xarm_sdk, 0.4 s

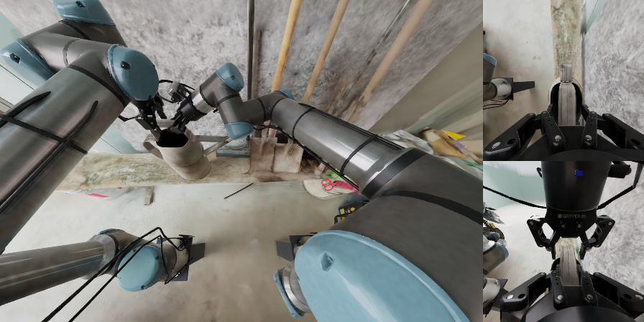R 460 263 436, 2 79 -62, 100 -2 1, 39. L 462 303 442, 0 0 -100, 100 -2 0, 66. Camera 77 5 851, 48 -1 -88, -2 -100 1
right.set_servo_cartesian([460.4, 263.4, 435.6, 179.5, -51.9, 89.4])
right.set_gripper_position(380)
left.set_servo_cartesian([462.1, 303.1, 442.2, -179.9, -0.1, 88.9])
left.set_gripper_position(637)

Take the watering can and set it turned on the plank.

right.set_servo_cartesian([460.1, 263.3, 435.3, 179.6, -51.8, 89.3])
right.set_gripper_position(0)
left.set_servo_cartesian([462.0, 303.1, 433.9, -180.0, 0.0, 88.9])
left.set_gripper_position(245)
